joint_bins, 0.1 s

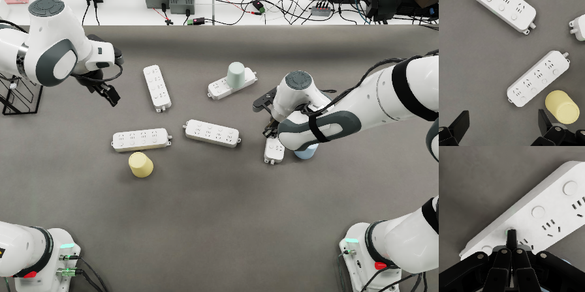R joints 21 16 13 -139 -10 154 7, 399 -241 49, 0 -1 -100, 59 -81 1, 0. L joints -13 -8 -9 -135 -1 127 13, 445 339 242, 0 1 -100, -57 -82 -1, 88. Camera -63 -3 1034, 39 -3 -92, -2 -100 2

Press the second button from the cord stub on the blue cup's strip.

128 129 127 128 127 130 129 0 128 128 128 128 128 128 128 255
